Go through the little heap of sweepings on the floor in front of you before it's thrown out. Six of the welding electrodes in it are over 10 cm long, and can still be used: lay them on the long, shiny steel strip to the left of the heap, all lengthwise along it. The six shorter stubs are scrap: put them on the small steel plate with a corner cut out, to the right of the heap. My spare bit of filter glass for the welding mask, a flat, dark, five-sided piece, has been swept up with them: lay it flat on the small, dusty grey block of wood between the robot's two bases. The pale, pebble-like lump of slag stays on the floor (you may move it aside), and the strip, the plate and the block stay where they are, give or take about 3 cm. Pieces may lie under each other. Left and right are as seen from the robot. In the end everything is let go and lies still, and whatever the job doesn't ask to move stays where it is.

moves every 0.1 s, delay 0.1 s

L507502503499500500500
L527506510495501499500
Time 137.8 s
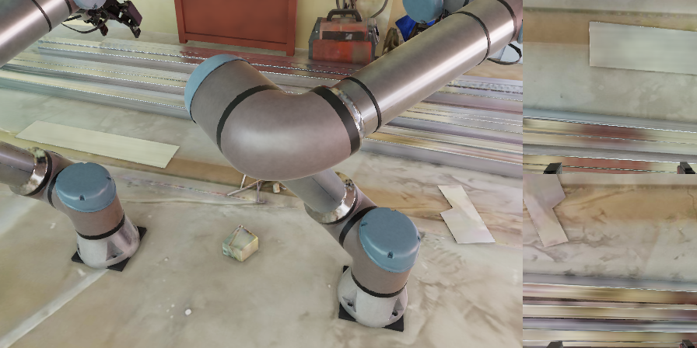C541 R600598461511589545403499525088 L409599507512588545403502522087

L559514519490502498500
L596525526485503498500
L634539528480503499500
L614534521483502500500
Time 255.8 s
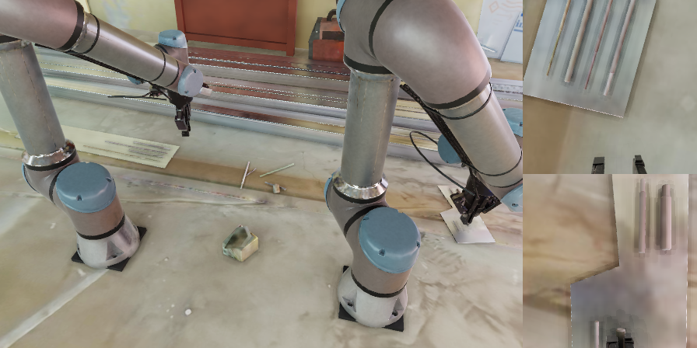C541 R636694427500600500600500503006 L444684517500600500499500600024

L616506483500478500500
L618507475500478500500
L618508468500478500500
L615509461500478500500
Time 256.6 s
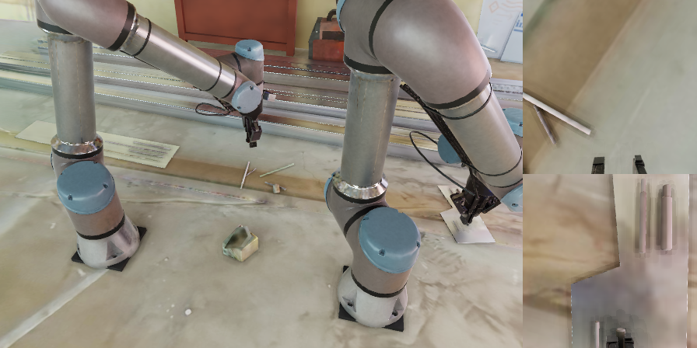C541 R636694427500600500600500503006 L498687502500600500464500593024

L569509456499486500500
L555508462499489500500
L539506471500492500500
L525504481500495501500
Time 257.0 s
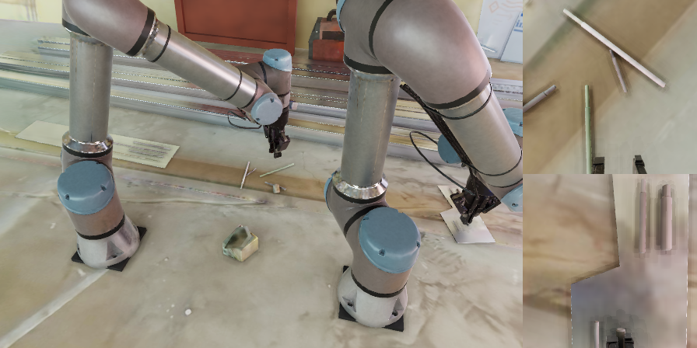C541 R636694427500600500600500503006 L513689492500600500453500589024

L514502489
L507501494
L503501497
L502501498
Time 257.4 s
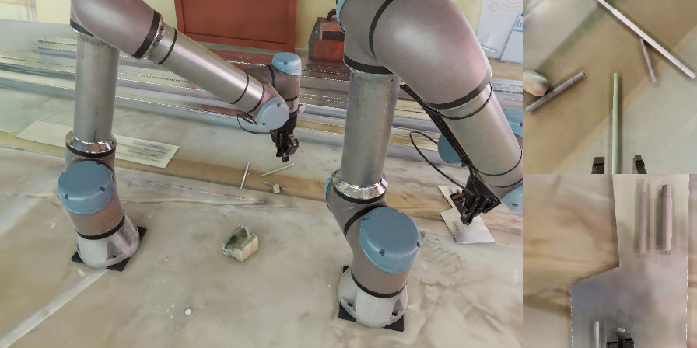C541 R636694427500600500600500503006 L517689490500600500451500587024

hold
hold
hold
hold
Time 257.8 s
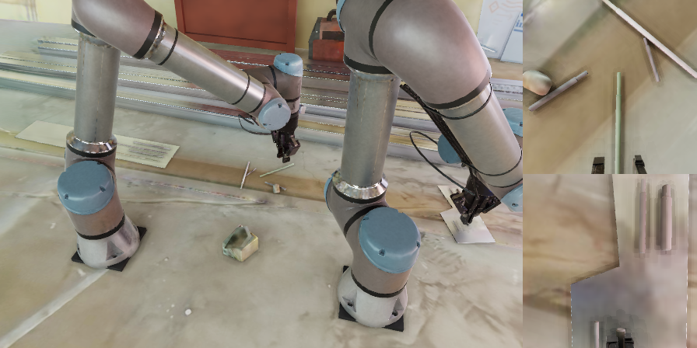C541 R636694427500600500600500503006 L517690489499600500451500587024

hold
R500505500 L496503499
R499511501500501500494 L492506497
R499512501 L490510495
R498512500 L488512494
R498509500499501501514 L490514495
R499506500499500501509 L492515495
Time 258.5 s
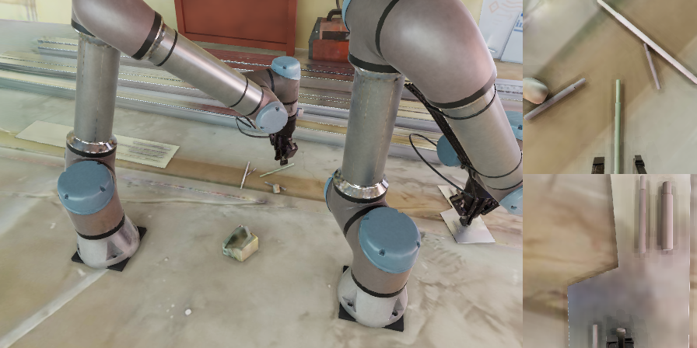C541 R636696427500600500600500503006 L515692488499600500451500587024

R499504500499500501509 L494517497
R499502500500500500509 L496519498
R500498500500500500506 L497517498
R500494500 L499514499
